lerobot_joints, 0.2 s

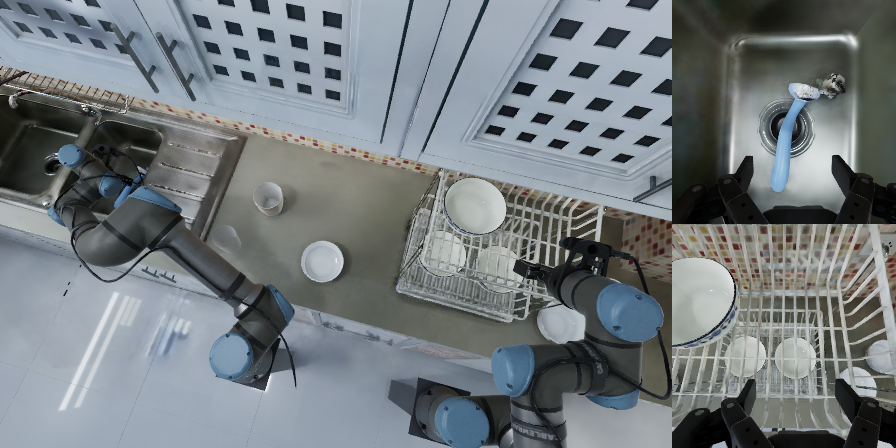R joints -73 -55 -111 -78 84 14, 374 -364 428, 47 0 -88, 1 -100 0, 88. L joints -23 -152 -58 -49 84 64, 484 1036 -64, 19 11 -98, 5 -99 -11, 88. Camera 62 36 1261, 33 9 -94, 26 -97 0
{"right_j1.pos": -73.3, "right_j2.pos": -54.8, "right_j3.pos": -111.0, "right_j4.pos": -78.5, "right_j5.pos": 83.7, "right_j6.pos": 14.1, "right_grip.pos": 100, "left_j1.pos": -22.9, "left_j2.pos": -152.4, "left_j3.pos": -57.9, "left_j4.pos": -49.2, "left_j5.pos": 84.3, "left_j6.pos": 63.9, "left_grip.pos": 100}

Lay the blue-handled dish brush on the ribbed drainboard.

{"right_j1.pos": -73.3, "right_j2.pos": -54.8, "right_j3.pos": -111.0, "right_j4.pos": -78.5, "right_j5.pos": 83.7, "right_j6.pos": 14.1, "right_grip.pos": 100, "left_j1.pos": -22.8, "left_j2.pos": -156.8, "left_j3.pos": -52.9, "left_j4.pos": -50.7, "left_j5.pos": 83.8, "left_j6.pos": 73.5, "left_grip.pos": 100}
